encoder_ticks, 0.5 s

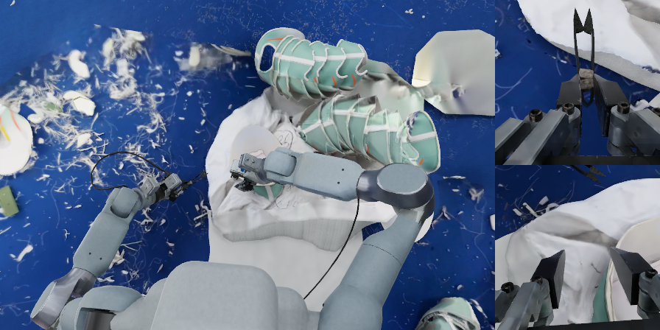R joints 22 61 -92 92 69 -28 -12, 437 22 216, 7 43 -90, 98 -18 -1, 42. L joints 66 -51 -11 -81 -10 13 38, 443 207 105, 45 -54 -71, -77 -64 0, 11. Camera 73 -33 1529, 31 2 -95, 8 -100 1
2295,2747,1001,3093,2828,1725,1909,42,2799,1464,1920,1125,1934,2197,2478,11

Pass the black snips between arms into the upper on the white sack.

2294,2885,942,2931,2741,1837,1751,41,2712,1504,1982,1143,1963,2140,2619,0
